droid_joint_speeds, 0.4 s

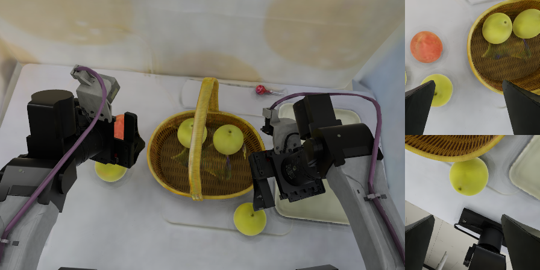R joints 8 74 64 -74 -20 -7, 176 -153 150, 5 34 -94, 28 -91 -32, 84. L joints -4 63 55 -35 21 3, 291 151 194, 66 -41 -63, -37 -91 20, 84. Camera 3 4 864, 40 -2 -92, -1 -100 2

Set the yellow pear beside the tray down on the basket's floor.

[0.08, 0.03, -0.11, 0.08, 0.01, 0.09, 0.02, 0.26, 0.03, 0.18, -0.26, 0.26, 0.27, 0.03]
